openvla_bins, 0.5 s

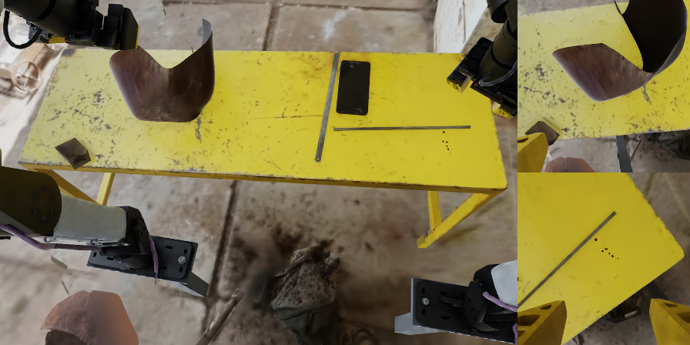R 370 -126 605, 24 25 94, 72 60 -35, 56. L -254 -215 580, 16 -1 99, 98 13 -16, 94. Camera 699, -9 -43 -90

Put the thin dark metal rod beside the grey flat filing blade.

106 130 179 121 143 194 104 128 128 128 128 128 128 255
